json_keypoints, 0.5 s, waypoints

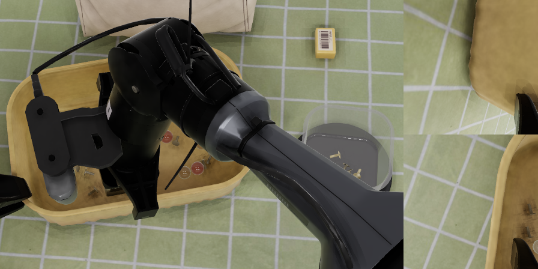R 324 91 58, -8 25 -96, 95 32 1, 19. L 299 186 65, 40 -71 -58, 28 -50 82, 13. Camera 14 -15 865, 40 2 -91, 4 -100 -1
{"right": {"points": [333.5, 60.8, 173.3, 305.4, 85.0, 57.5, 342.4, 97.5, 57.7]}, "left": {"points": [251.4, 271.8, 134.2, 303.7, 177.8, 78.6, 294.4, 194.4, 51.6]}}

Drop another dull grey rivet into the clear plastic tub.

{"right": {"points": [333.2, 69.2, 164.6, 306.0, 93.9, 48.8, 342.1, 105.7, 49.1]}, "left": {"points": [251.4, 271.7, 133.9, 303.7, 178.1, 77.7, 294.8, 193.9, 52.0]}}
